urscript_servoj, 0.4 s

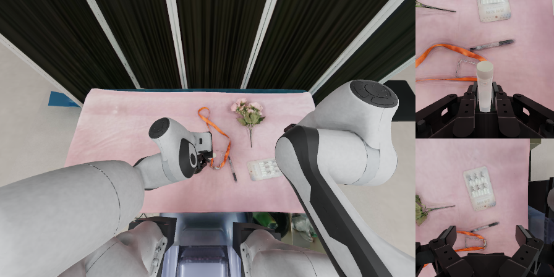R joints -1 -41 1 -154 0 113 45, 329 -254 310, -1 0 -100, -100 2 1, 85. L joints -30 -10 -2 -159 -52 155 54, 347 11 149, 4 -40 -91, -100 -9 0, 19. Camera 144 4 849, 39 1 -92, 6 -100 1
servoj([-0.0139, -0.7073, 0.0092, -2.6868, 0.0030, 1.9739, 0.7930]) # right
rq_move(0) # right
servoj([-0.5231, -0.1673, -0.0348, -2.7690, -0.9012, 2.7119, 0.9413]) # left
rq_move(198) # left

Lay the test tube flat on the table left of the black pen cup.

servoj([-0.4396, -0.3811, -0.0980, -2.7177, -0.6190, 2.4903, 0.6188]) # left
rq_move(255) # left
